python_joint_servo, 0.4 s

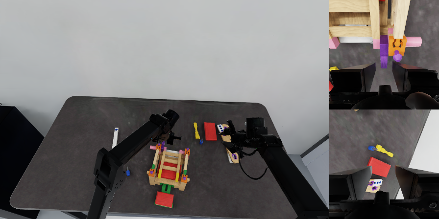R joints 3 83 72 -41 -23 68, 382 -218 199, 52 43 -74, 64 37 67, 40. L joints -34 123 113 -66 -7 -26, 405 51 111, 27 -3 -96, 14 99 0, 28. Camera -55 41 886, 66 1 -75, 4 -100 2
right.servo_j([0.044, 1.449, 1.254, -0.711, -0.408, 1.194])
right.gripper.move(0.040)
left.servo_j([-0.601, 2.145, 1.976, -1.143, -0.130, -0.454])
left.gripper.move(0.028)

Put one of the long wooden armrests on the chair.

right.servo_j([0.028, 1.503, 1.267, -0.712, -0.379, 1.041])
right.gripper.move(0.041)
left.servo_j([-0.557, 2.015, 1.935, -1.230, -0.144, -0.485])
left.gripper.move(0.029)
